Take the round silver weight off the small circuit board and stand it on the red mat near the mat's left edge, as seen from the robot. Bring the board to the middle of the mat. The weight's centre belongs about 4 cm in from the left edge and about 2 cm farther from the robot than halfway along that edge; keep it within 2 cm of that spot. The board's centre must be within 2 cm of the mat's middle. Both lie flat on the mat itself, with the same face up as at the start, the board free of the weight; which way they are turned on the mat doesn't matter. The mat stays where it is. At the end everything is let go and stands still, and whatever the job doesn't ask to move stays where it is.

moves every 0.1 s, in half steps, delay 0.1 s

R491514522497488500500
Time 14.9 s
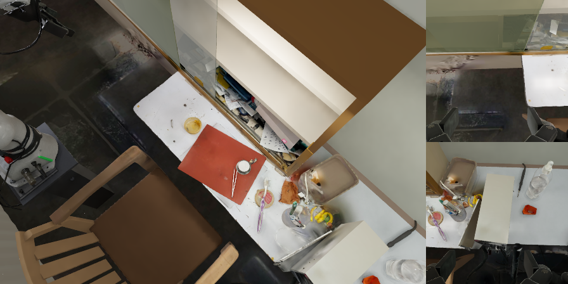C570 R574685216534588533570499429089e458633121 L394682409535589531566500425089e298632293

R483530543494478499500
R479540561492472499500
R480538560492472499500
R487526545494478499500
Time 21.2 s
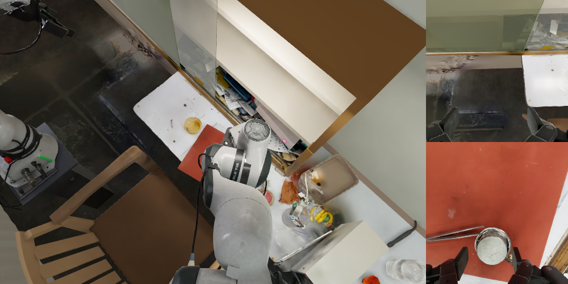C570 R533773323499600499534501594062e511637228 L394682409535589531566500425089e298632293

R500518503
R501512502
R501506502
R500502503500500500460
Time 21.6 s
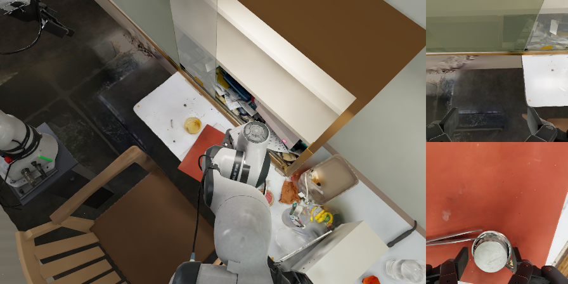C570 R533775323499600499534501594062e511639229 L394682409535589531566500425089e298632293

R500502503500500500460
R500502500500500500460
R500502500500500500460
R500502500500500500460
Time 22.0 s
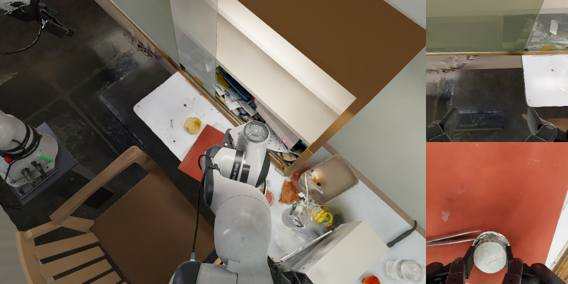C570 R533775323499600499534501594044e512639229 L394682409535589531566500425089e298632293

R500500500500500500460
R504500499500500500460
R509498496
R514496495
R518494494
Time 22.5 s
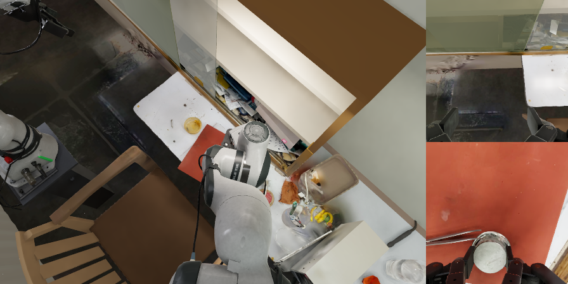C570 R534775323499600499534501594044e512639229 L394682409535589531566500425089e298632293

R509490496
R502486496
R498474497
R498468497
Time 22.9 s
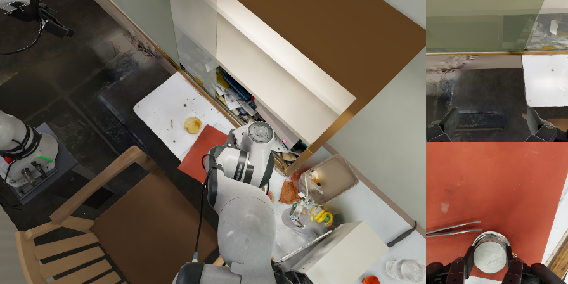C570 R536773323499600499534501594044e513638228 L394682409535589531566500425089e298632293

R499466498
R499468496
R499482496
R499492496
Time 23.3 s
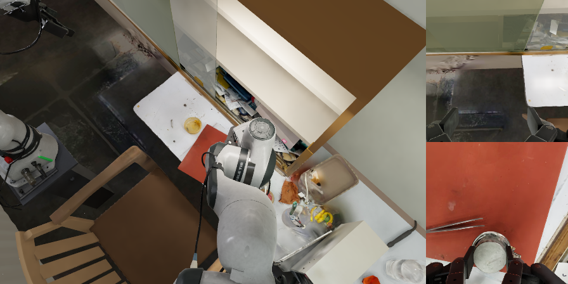C570 R536768323499600499533501594044e512635226 L394682409535589531566500425089e298632293

hold
hold
R501496502
hold
hold
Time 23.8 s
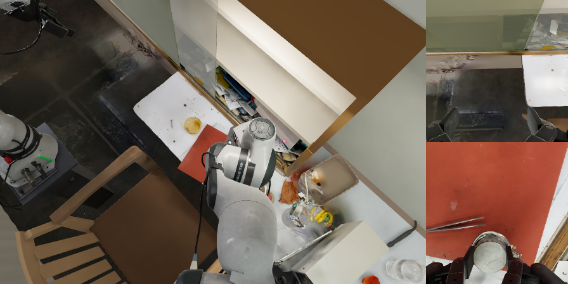C570 R536767322499600499533501594044e512635226 L394682409535589531566500425089e298632293

hold
hold
R480500510500494500490
R458500521500488500490
R439500531500482500490
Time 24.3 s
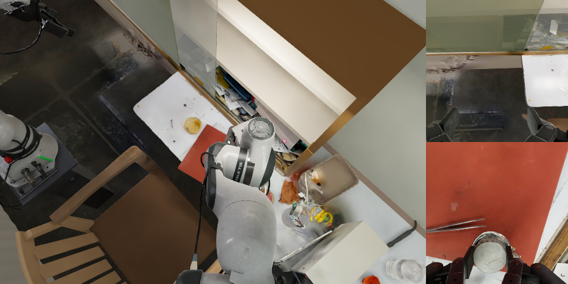C570 R532767324499600500529501596044e511635227 L394682409535589531566500425089e298632293

R437502535500480500490
R449502531500484500490
R449502531500484500490
R444500532500480500490
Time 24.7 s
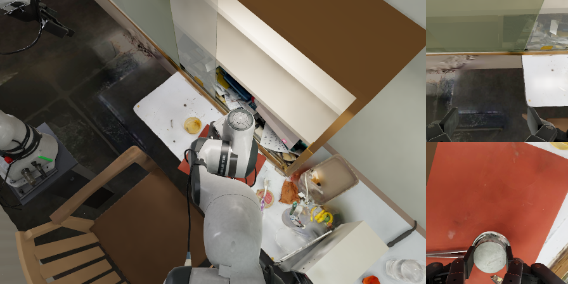C570 R520767331499600500516500599044e508638229 L394682409535589531566500425089e298632293

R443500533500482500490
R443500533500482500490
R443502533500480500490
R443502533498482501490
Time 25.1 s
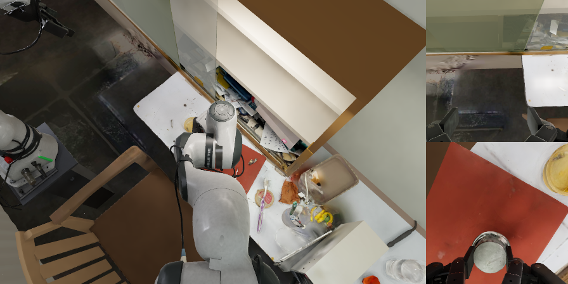C570 R507767337499600500502500600044e505642232 L394682409535589531566500425089e298632293

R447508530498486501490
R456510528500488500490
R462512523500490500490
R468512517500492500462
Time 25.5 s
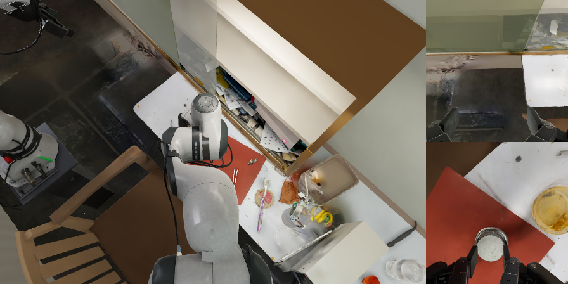C570 R497769343499600500492500600028e502647235 L394682409535589531566500425089e298632293

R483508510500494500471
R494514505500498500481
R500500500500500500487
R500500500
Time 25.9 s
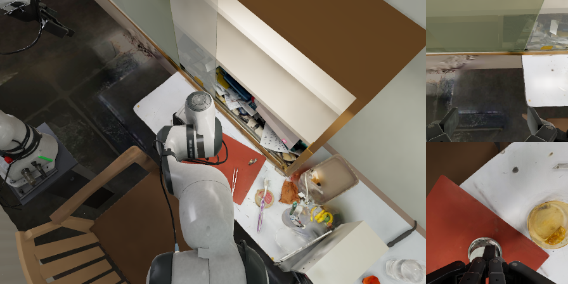C570 R495770344500600499490501600000e501649236 L394682409535589531566500425089e298632293

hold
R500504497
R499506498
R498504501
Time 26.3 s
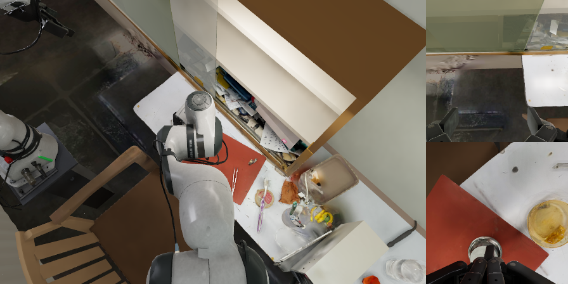C570 R495769344500600500490500600000e501648236 L394682409535589531566500425089e298632293

hold
hold
hold
hold
R506500495500500500540
